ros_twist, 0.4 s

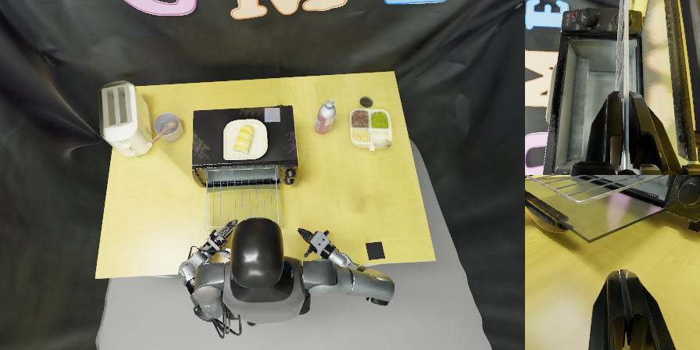R 158 -131 51, 66 70 -27, 73 -69 0, 0. L 188 99 81, 73 -69 -1, -1 0 -100, 4. Camera -22 -5 1149, 34 0 -94, -2 -100 -1

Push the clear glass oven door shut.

right_twist: {linear: {x: 0.000, y: 0.000, z: 0.000}, angular: {x: 0.00, y: 0.00, z: 0.00}}
right_gripper: {position: 0.000}
left_twist: {linear: {x: -0.044, y: -0.002, z: 0.001}, angular: {x: -0.01, y: -0.03, z: -0.01}}
left_gripper: {position: 0.000}
